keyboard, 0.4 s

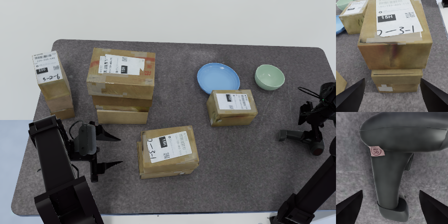R 620 842 494, 0 100 -1, -15 -1 -99, 68. L -69 726 322, 85 47 24, 17 19 -97, 64. Camera 911, 9 84 54, 99 -11 0

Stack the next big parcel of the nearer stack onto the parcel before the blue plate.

R> r12 x1 L> d2 f3 w3 i1 e1 l1
